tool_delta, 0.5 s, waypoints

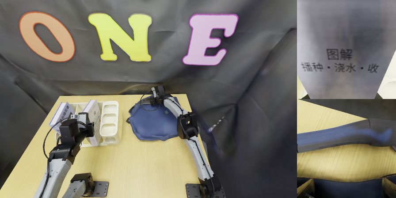R 56 779 695, -24 76 61, 93 0 36, 72. L -341 621 369, -7 53 84, 100 -2 9, 36. Camera 816, 0 74 67, 100 0 0

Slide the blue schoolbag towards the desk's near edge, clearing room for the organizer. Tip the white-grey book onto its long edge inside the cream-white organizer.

R464496461496479506499 L525502470501457502494
